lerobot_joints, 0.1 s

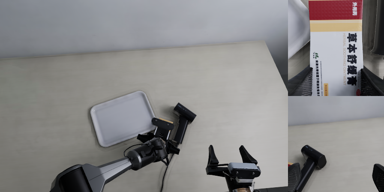R joints 4 7 -3 10 20 -4, 183 -309 186, 95 -2 -30, -5 -100 -8, 100. L joints -66 125 -90 18 44 -51, 260 -100 32, 34 -13 -93, -41 -91 -2, 54. Camera 50 -32 918, 43 -2 -90, -5 -100 -1
{"right_j1.pos": 3.6, "right_j2.pos": 6.9, "right_j3.pos": -3.5, "right_j4.pos": 9.9, "right_j5.pos": 19.6, "right_j6.pos": -3.5, "right_grip.pos": 100, "left_j1.pos": -65.5, "left_j2.pos": 125.4, "left_j3.pos": -89.6, "left_j4.pos": 17.8, "left_j5.pos": 43.6, "left_j6.pos": -51.2, "left_grip.pos": 54}

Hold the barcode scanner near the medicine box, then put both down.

{"right_j1.pos": 6.3, "right_j2.pos": 23.5, "right_j3.pos": -14.3, "right_j4.pos": 13.0, "right_j5.pos": 26.6, "right_j6.pos": 0.2, "right_grip.pos": 100, "left_j1.pos": -60.3, "left_j2.pos": 118.4, "left_j3.pos": -86.0, "left_j4.pos": 14.7, "left_j5.pos": 45.7, "left_j6.pos": -44.0, "left_grip.pos": 51}
